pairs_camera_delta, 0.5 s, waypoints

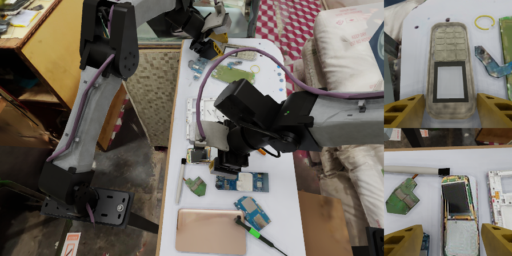R 51 59 552, -48 34 81, 5 -91 42, 56. L 92 -246 720, 80 42 43, -28 89 -35, 50. Camera 552, -8 -46 -88

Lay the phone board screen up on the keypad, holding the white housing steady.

R: position x=-2 y=+1 z=+14 rotation rx=+1.5 ry=+0.8 rz=+1.6 grip=+1 | L: position x=+0 y=+0 z=+0 rotation rx=+0.0 ry=-0.1 rz=+0.0 grip=-5
